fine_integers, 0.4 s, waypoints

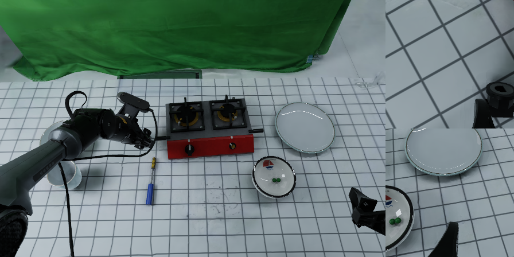R 211 -338 189, 74 -12 -66, -16 -99 0, 74. L 413 170 56, 35 -19 -92, -48 -88 1, 44. Camera 89 18 676, 49 1 -87, 1 -100 0
21114,-33832,18853,27979,-2209,12558,7419,41307,16992,5580,28856,-7291,5991,4365

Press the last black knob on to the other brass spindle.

21102,-33864,18938,27995,-2182,12417,7452,42405,16437,1900,28878,-7323,5963,4084
